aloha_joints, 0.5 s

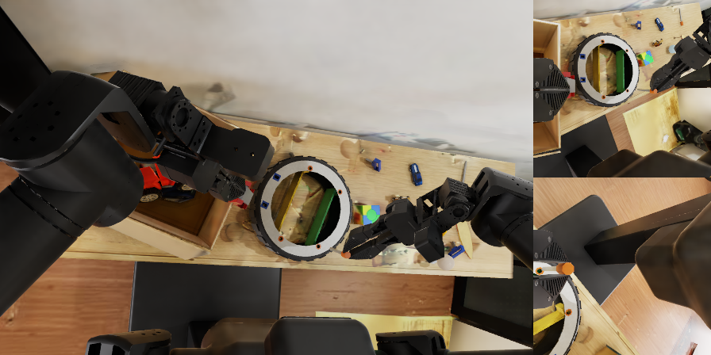R joints 16 -145 15 -119 -55 -55 62, 208 -207 231, -51 42 -75, 64 77 -1, 14. L joints 6 137 29 -111 85 10 -77, 314 113 419, -20 -54 -82, -94 34 0, 0. Camera 277 230 1019, 9 -27 -96, 8 -96 28
[0.105, 2.396, 0.510, -1.933, 1.481, 0.181, -1.347, 0.00, 0.281, -2.525, 0.259, -2.078, -0.951, -0.956, 1.086, 0.13]

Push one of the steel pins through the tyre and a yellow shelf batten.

[0.105, 2.396, 0.510, -1.933, 1.481, 0.181, -1.347, 0.00, 0.543, -2.604, -0.056, -2.081, -1.043, -0.796, 0.961, 0.00]
